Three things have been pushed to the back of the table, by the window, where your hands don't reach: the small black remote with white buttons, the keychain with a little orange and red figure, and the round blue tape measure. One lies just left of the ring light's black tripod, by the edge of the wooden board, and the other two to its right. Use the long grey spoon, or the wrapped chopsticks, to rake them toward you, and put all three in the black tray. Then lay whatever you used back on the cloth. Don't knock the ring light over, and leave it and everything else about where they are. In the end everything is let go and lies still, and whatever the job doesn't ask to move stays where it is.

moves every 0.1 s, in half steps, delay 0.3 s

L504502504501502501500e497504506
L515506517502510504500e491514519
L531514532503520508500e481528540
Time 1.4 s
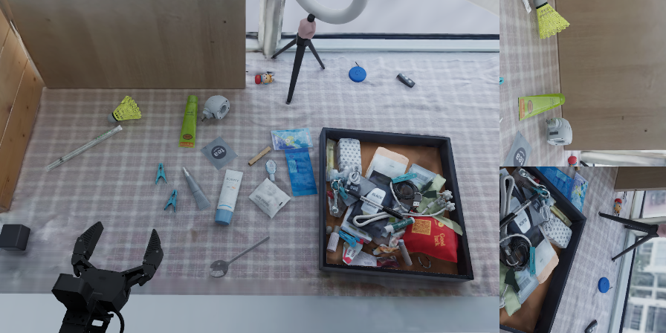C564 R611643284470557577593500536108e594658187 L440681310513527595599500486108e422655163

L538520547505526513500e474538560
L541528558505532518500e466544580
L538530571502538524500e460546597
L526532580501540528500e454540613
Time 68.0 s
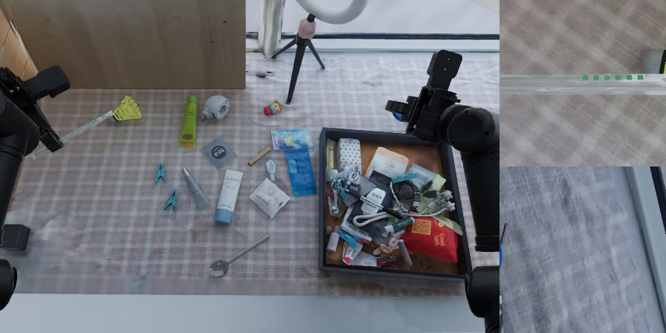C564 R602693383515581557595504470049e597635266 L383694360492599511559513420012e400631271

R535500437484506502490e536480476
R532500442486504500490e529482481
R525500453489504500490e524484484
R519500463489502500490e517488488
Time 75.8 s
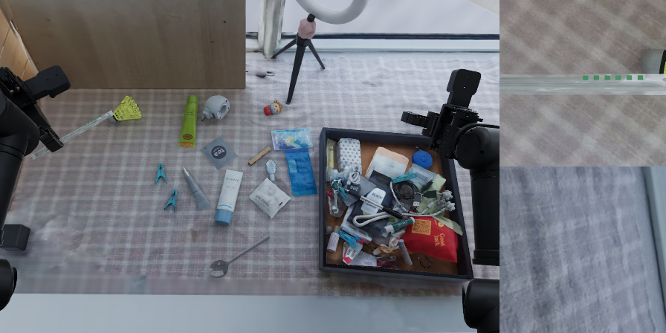C564 R616700383515577562597500477076e596641263 L383694360492599511559513420011e400631271

R502518516
R502516513
R502514516
R502516518
R500514514
R502512510
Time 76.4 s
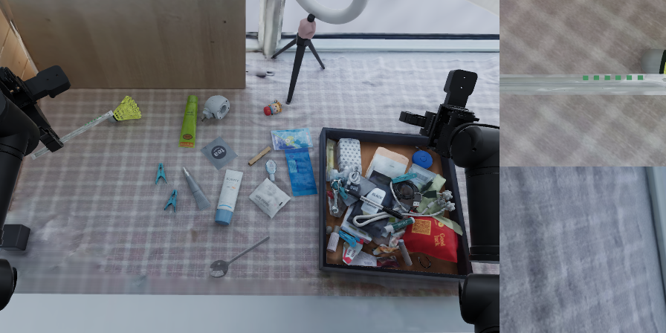C564 R616703385515577562597500477076e594640264 L383694360492599511559513420012e400631271

R502516510
R500516508
R499512504
R501506501
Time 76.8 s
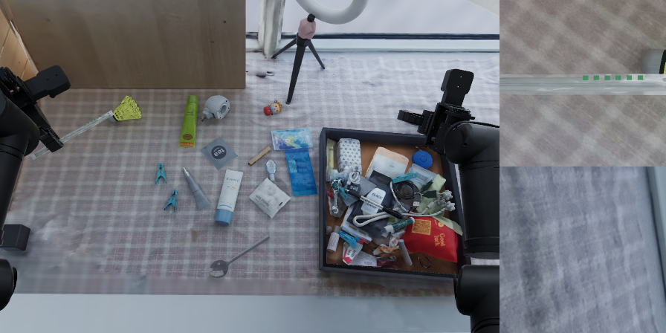C564 R617706388515577563597500477076e592638267 L383694360492599511559513420011e400631271

R500506500
R500504500500498500460
R499502501500498500460
R503500500500500500460
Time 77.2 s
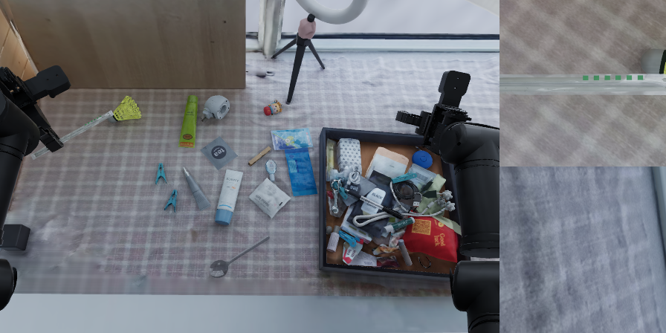C564 R617709389515577562597500477076e591637269 L383694360492599511559513420011e400631271

R504500498500502500460
R503500500500502500460
R500500500500500500460
R500494500
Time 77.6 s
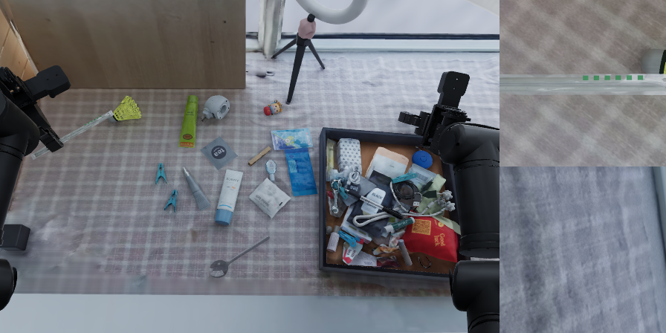C564 R616709389514577563597500478054e591637269 L383694360492599511559513420011e400631271

R500488500
R503478500
R507470498
R513470498
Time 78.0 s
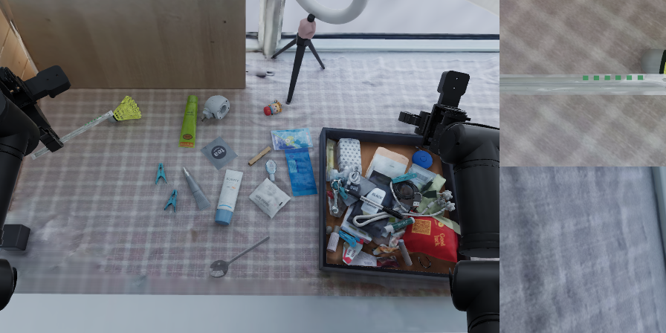C564 R616708389514577563597500478054e591637269 L383694360492599511559513420011e400631271

R513470498
R511468497
R511468500
R511468500
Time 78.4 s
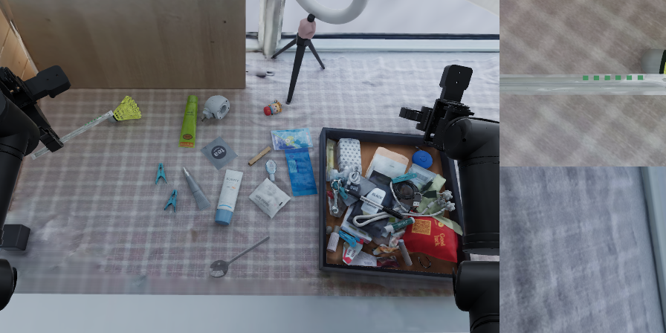C564 R615704389514577563598500478054e592637269 L383694360492599511559513420011e400631271

R511466500
R511466500
R511466500
R510466501
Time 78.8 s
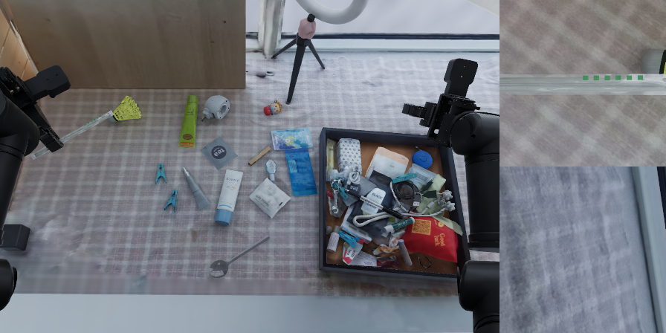C564 R615699389514577562598500478054e593636268 L383694360492599511559513420011e400631271

R510466501
R511478500
R511488500
R510494498
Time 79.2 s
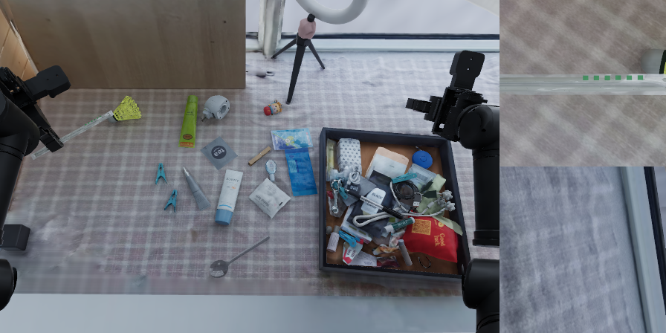C564 R615693389514577562598500478054e594635269 L383694360492599511559513420011e400631271

R510496498
R510496498
R510496498
R510496498
R510496498
R507498498
R504498498
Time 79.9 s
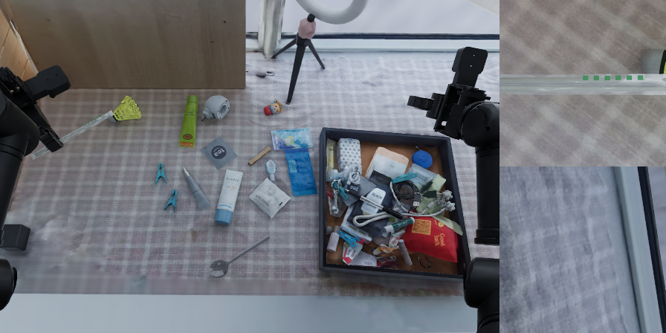C564 R615691389514577563598500478054e594634269 L383694360492599511559513420011e400631271

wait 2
R494500500e500504497
R474500498501500499490e498514493
R446502496503498497490e497526483
R415508488503496497490e492538476
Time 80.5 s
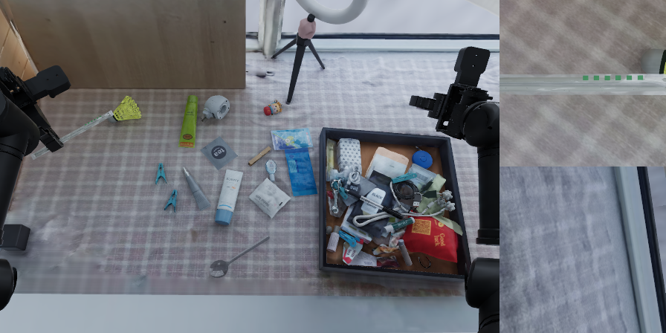C564 R616691389514577563597500478054e595634268 L383694360492599511559513420011e400631271

R389512478503494497490e489546471
R369516464503492500490e488552464
R363518448501492501490e487552461
R364518435497490503490e487548461
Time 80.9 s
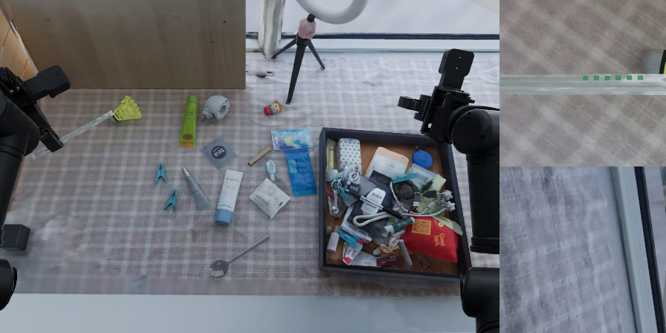C564 R603690387516575564597498478054e594640264 L383694360492599511559513420011e400631271

R372516429496490504490e487542461
R392512431496492504490e489536465
R416512440497494503490e492528471
R446508461e494518480
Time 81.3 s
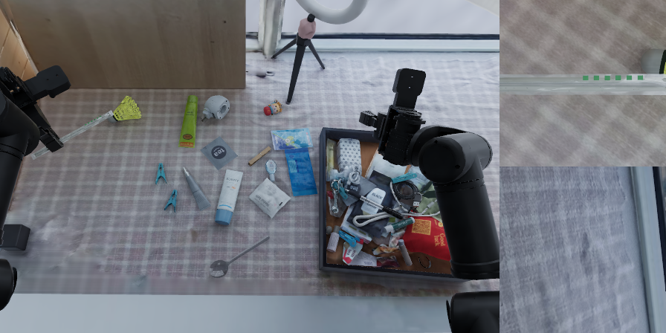C564 R581692376513575565598499482054e593648258 L383694360492599511559513420011e400631271

R473506482e494510492
R487504496
R492502500
R493502499
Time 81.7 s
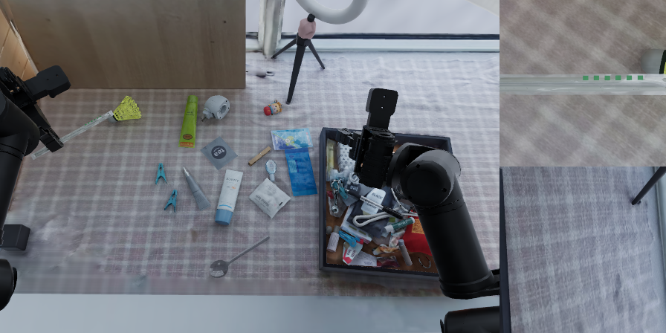C564 R568693366511576564599499485054e592653253 L383694360492599511559513420011e400631271

R493502499
R493502499
R492500500
R492500500
R494500500
R497502500
R496500502
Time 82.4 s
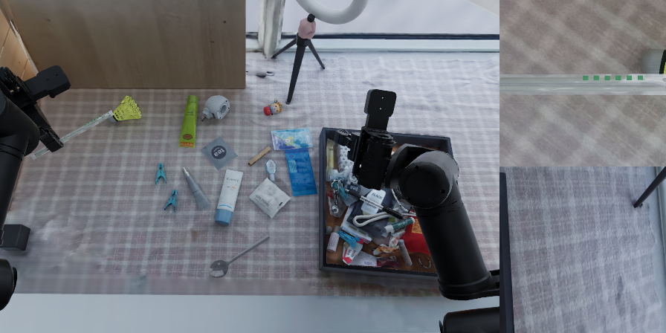C564 R567693366510576564599499485054e591653253 L383694360492599511559513420011e400631271

R497500500
hold
R497514500
R497524500
R497522497
R499524499
R500528500
R498524496
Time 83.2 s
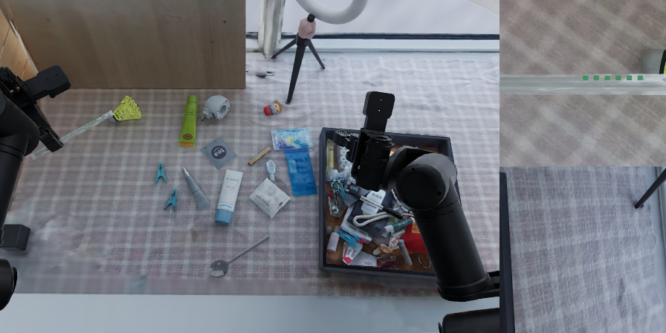C564 R567695366510576564599500485054e591654252 L383694360492599511559513420011e400631271

R498516496
R500512500
R499514499
R499512499
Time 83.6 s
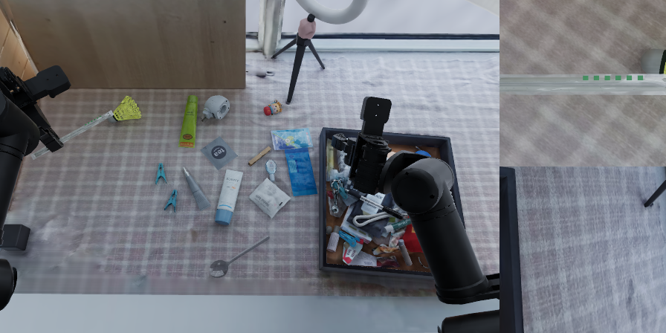C564 R567699366510576564599500485054e591654251 L383694360492599511559513420011e400631271

R499508499499498501514
R499504499499498501508
R501504499499500499506
R503504500
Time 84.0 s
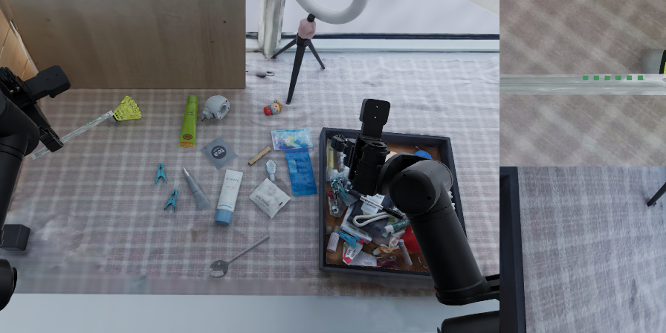C564 R566701366509576564599500485055e591654251 L383694360492599511559513420011e400631271

hold
hold
hold
R500490500
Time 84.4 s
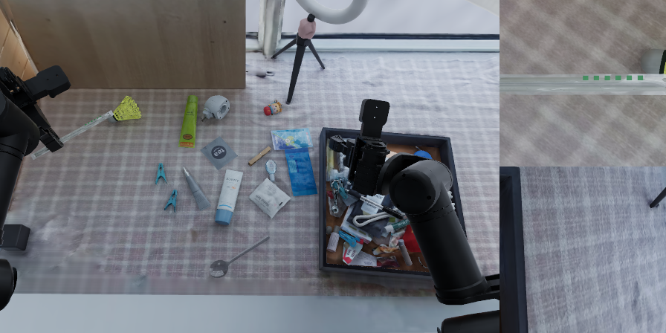C564 R566701366509576564599500485061e591654251 L383694360492599511559513420011e400631271

R500476500
R499476501
R497474503
R497472500
R497474503
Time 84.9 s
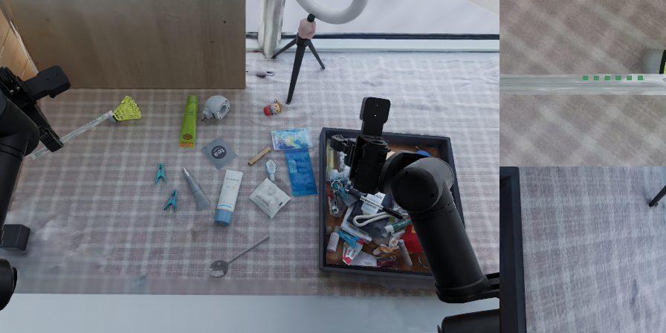C564 R567699366510577563599499485061e591654252 L383694360492599511559513420011e400631271

R497476503501500501515
R497472500501500501515
R496476502501500501512
R496488502501500501505
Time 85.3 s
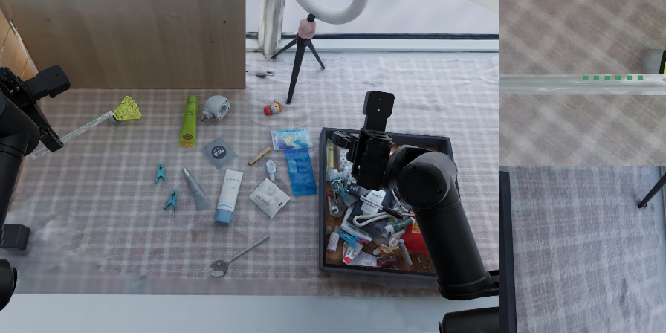C564 R567695366510577563599499485063e591653253 L383694360492599511559513420011e400631271

R496496502
R497498500
hold
hold
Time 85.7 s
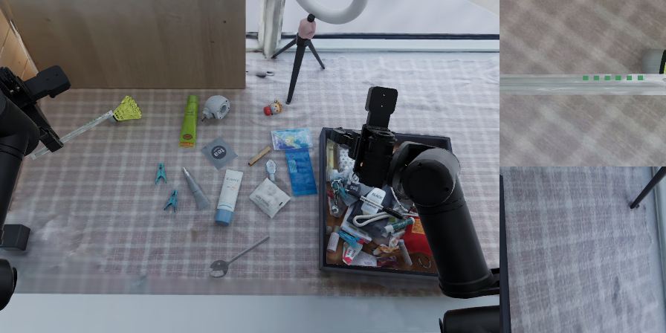C564 R567691366510576564599499485076e591653254 L383694360492599511559513420011e400631271

R496500499
R496500499
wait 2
R473506511500498503500e488498513
R415516541499490507500e463492539
R349522572503482508500e434480570
R309512589510476504500e415466585
R307496588513474495500e408454583
R342480574515476490500e416450572
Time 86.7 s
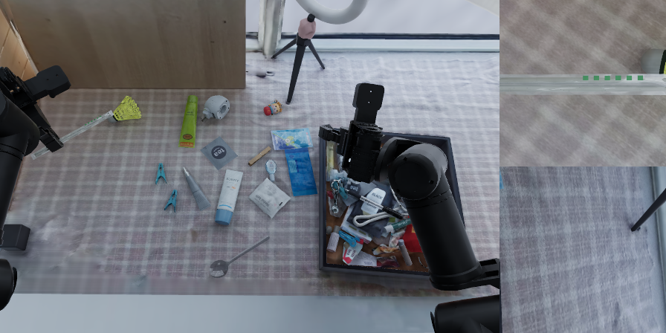C564 R555694372504576564599503489076e586651258 L383694360492599511559513420011e400631271

R402476551514484491500e446462545
R465488522505494494500e478482518
R497498506
R503500503
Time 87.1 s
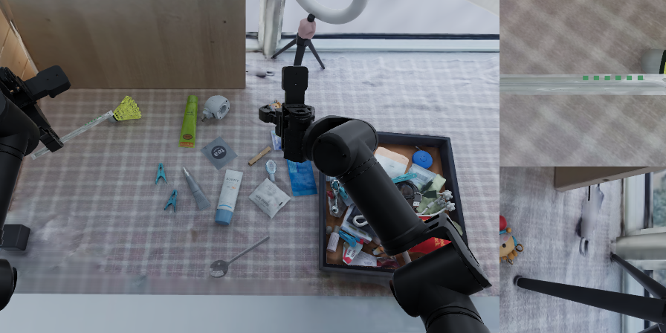C564 R519692388494570572600501507076e570644272 L383694360492599511559513420011e400631271

hold
hold
hold
hold
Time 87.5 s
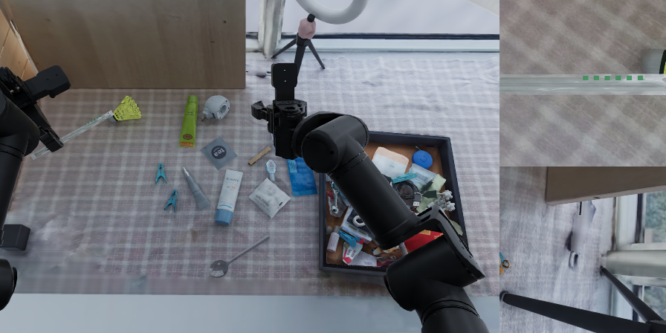C564 R518692389494570572600500508076e568642274 L383694360492599511559513420011e400631271

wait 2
R497510506
R498520511
R499518510
R500518508
R499522513
R499520510
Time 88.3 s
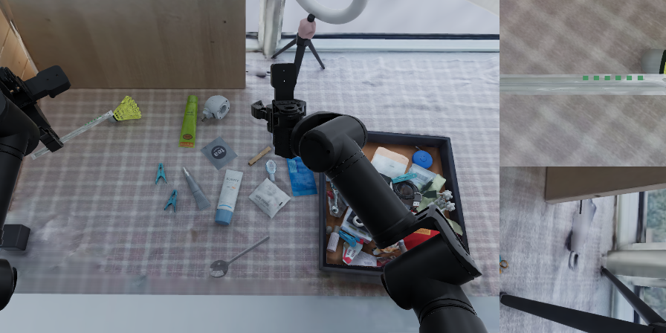C564 R518695390494570572600500508076e567642275 L383694360492599511559513420011e400631271

R499520510e497488509
R499522513e493486510
R505518510
R503518511
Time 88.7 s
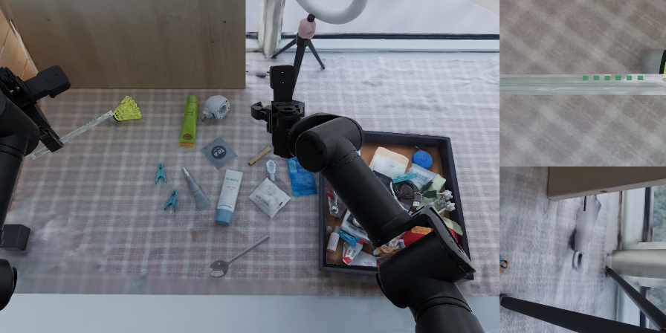C564 R518699392494570572600500508076e565641275 L383694360492599511559513420011e400631271

R496522513
R499520510
R500518508
R499518513
